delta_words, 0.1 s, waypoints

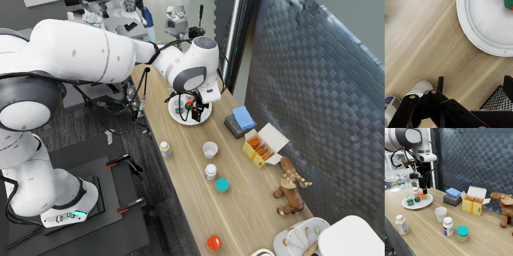R 41 736 517, 1 100 -3, 47 2 88, 78. Camera 873, 0 85 52, 100 0 0

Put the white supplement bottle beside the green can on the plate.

R left 1 near 46 tipaway 2 cw 7 close 1
